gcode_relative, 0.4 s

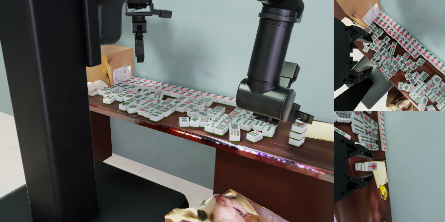R 263 -579 97, 88 -17 -44, -18 -98 1, 34. L 269 51 188, -1 0 -100, -74 -67 0, 55. Camera -800 -779 534, 77 50 -39, 55 -84 0

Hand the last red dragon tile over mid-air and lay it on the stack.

T1 G91 G1 X2.1 Y-3.8 Z-11.7 A0.2 B0.1 C0.1 S21.0
T2 G91 G1 X0.0 Y0.0 Z0.0 A0.0 B0.0 C0.0 S55.9
